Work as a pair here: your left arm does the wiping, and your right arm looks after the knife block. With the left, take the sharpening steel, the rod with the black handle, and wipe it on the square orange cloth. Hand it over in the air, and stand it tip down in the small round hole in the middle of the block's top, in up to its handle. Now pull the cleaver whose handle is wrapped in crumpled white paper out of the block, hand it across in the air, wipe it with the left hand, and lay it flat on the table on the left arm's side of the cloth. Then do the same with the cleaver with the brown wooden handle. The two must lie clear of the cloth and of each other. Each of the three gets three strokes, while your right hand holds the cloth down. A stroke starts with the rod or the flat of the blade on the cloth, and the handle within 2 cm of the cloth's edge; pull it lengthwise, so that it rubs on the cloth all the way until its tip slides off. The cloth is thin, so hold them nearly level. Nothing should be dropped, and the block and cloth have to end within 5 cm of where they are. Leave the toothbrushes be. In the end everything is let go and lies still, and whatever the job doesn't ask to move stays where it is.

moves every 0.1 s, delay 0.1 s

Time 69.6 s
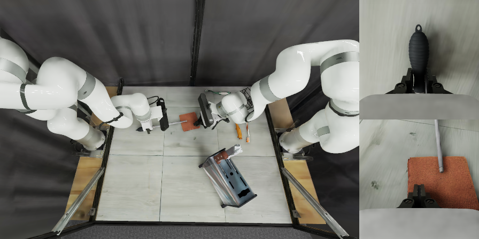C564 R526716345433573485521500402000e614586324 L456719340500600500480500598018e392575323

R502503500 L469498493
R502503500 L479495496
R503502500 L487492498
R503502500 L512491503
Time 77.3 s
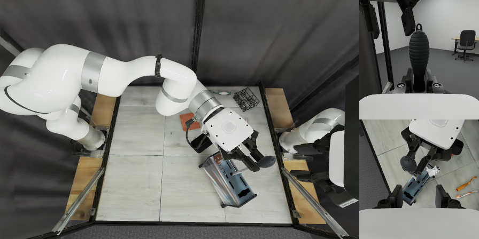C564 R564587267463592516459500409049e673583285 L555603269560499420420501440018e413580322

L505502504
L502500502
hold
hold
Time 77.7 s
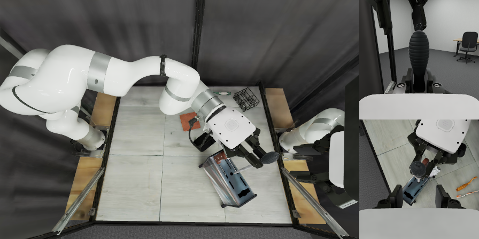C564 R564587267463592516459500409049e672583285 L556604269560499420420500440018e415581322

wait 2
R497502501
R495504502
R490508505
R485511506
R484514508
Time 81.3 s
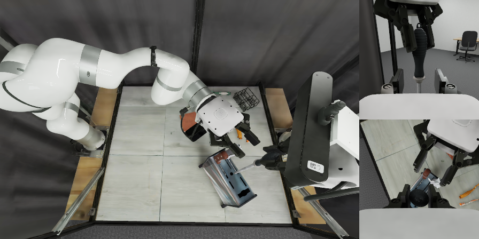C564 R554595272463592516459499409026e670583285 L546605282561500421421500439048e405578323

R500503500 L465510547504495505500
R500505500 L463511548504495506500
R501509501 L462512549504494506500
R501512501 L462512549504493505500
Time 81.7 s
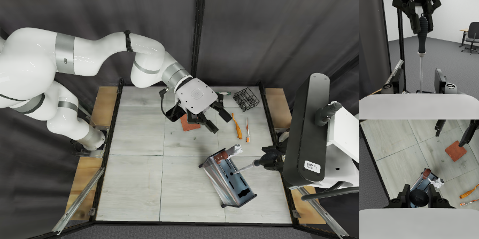C564 R553597272463592515459499409026e671583284 L531610302566511426425498434048e390575323

R502513501 L462511548504494505500
R502512501 L462512548504494506500
R501509500501500500490 L462511549504493506500
R501506500 L462511548504494505500
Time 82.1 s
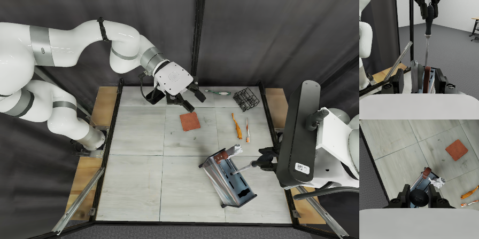C564 R554601272463592516459499409026e673584284 L515615322571523433432496427048e378575321

R501503500 L467509543504495504500
L472508538503495504500
L481505525502496503500
L488503517501497502500
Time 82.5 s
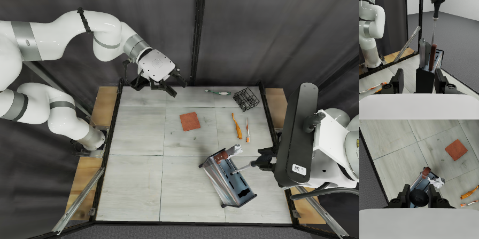C564 R554602272463591516459500409026e673585283 L503619338573530439437496422048e371576319

L494501506
L498500502
hold
hold
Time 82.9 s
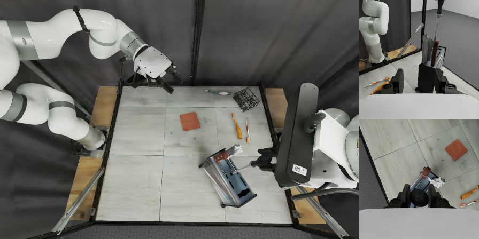C564 R554602272463591516459500409026e673585283 L502620340574531440438496422048e370576318

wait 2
R499500499
R499501499
R499504499
R499507500
R500508500
R500507500
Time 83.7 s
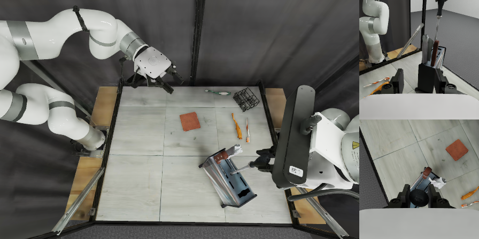C564 R553604272463591516459500409026e674585283 L502620340574531440438496422048e370576318

R500504500
hold
hold
hold
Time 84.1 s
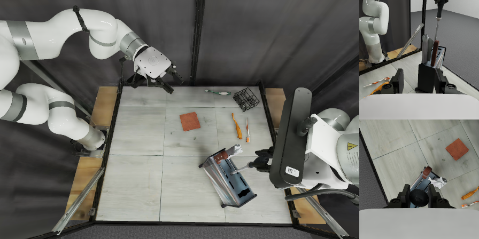C564 R553605272463591516459500409026e675585282 L502620340574531440438496422048e370576318

R500506500
R500511500
R501524501
R501533501
R502540501
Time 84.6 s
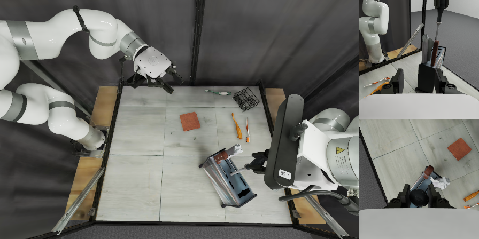C564 R553614272462591516460499409026e677587281 L502620340574531440438496422048e370576318

R502542501
R502543502
R502543502
R502543502
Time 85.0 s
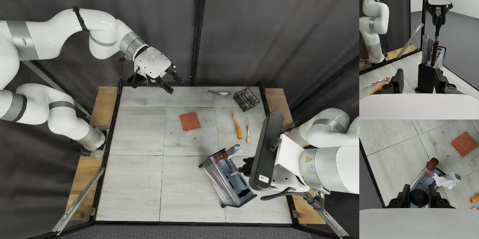C564 R553631271462591516460499409026e681590280 L502620340574531440438496422048e370576318

R503543502
R503539502
R502534502
R502525501
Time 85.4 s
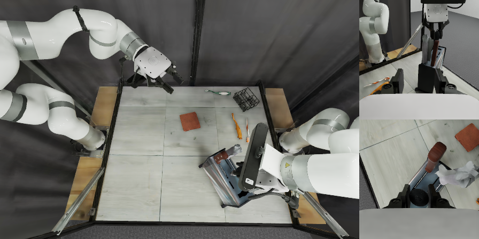C564 R553646272462591516460499409026e683591278 L502620340574531440438496422048e370576318

R502519501
R501511501
R501507501
R500503500
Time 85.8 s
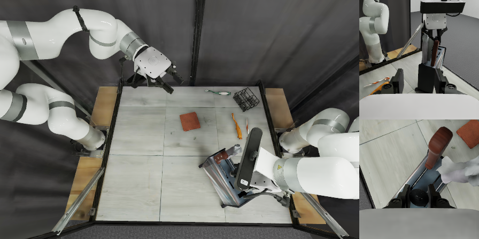C564 R553651272463591516459500409026e683592278 L502620340574531440438496422048e370576318

hold
hold
hold
R500500500500500500514
R500500500500500500512
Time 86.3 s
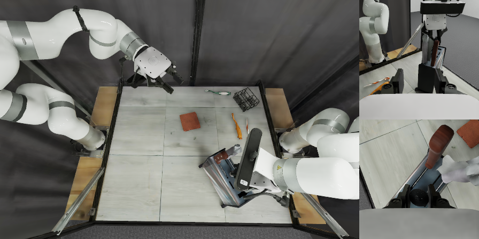C564 R554652272463591516459500409027e683592278 L502620340574531440438496422048e370576318

R500500500500500500510
hold
hold
hold
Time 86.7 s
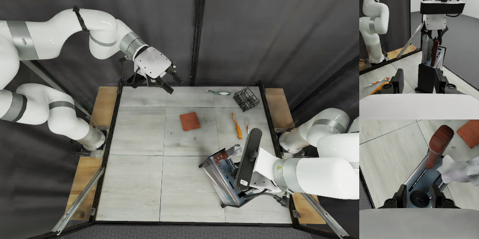C564 R554652272463591516459500409037e684592278 L502620340574531440438496422048e370576318

hold
R500499500
R501497500
R503489499
R505482497
R506473496500499501500
R508467497500497500500
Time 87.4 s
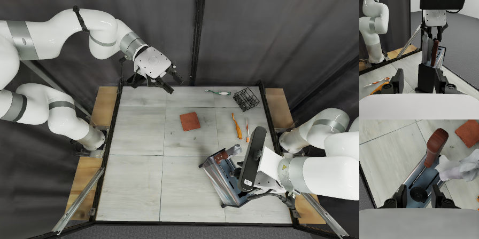C564 R556645271464592516460500409037e685592279 L502620340574531440438496422048e370576318

R505467499500493500500
R503470502500490499500
R501477507501487497515
R498480509501484497515
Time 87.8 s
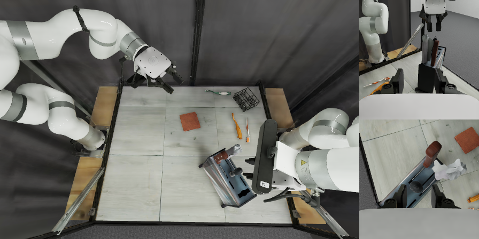C564 R558633272464592513475503403041e685589283 L502620340574531440438496422048e370576318

R498486512501482497511
R497489514501481496500
R497496516501481495500
R496499518501480496500
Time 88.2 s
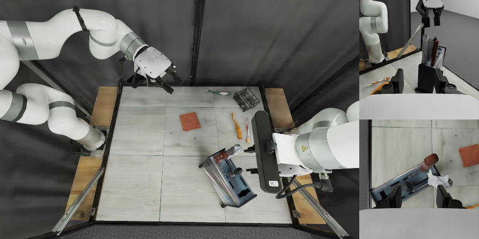C564 R557629278467594505505507400052e683584291 L502620340574531440438496422048e370576318

R496503520501480496500
R496505521501480495500
R497505519501482495500
R497504516501485496500
